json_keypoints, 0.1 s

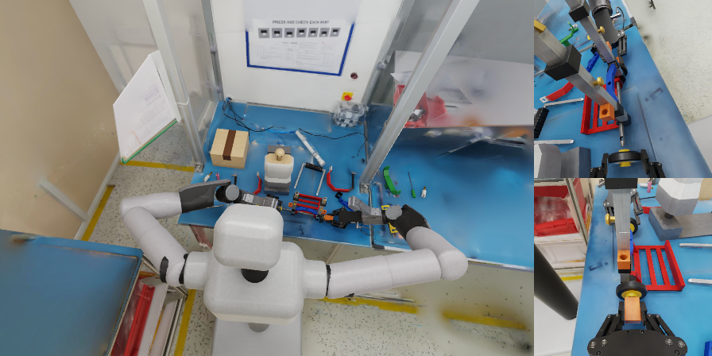R 324 -275 29, 12 85 -52, 99 -15 -2, 22. L 352 -55 35, 14 -74 -66, -90 18 -39, 49. Camera -199 -34 1173, 52 3 -85, 7 -100 1
{"right": {"points": [309.2, -377.1, 91.3, 303.3, -272.3, 29.6, 344.6, -278.7, 28.8]}, "left": {"points": [334.7, 33.7, 114.3, 320.7, -48.6, 21.3, 383.4, -60.8, 48.6]}}

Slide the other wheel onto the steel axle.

{"right": {"points": [309.5, -377.4, 91.1, 314.2, -274.1, 29.4, 334.0, -277.2, 29.0]}, "left": {"points": [335.3, 32.3, 113.3, 342.0, -53.3, 28.5, 365.8, -57.8, 39.0]}}
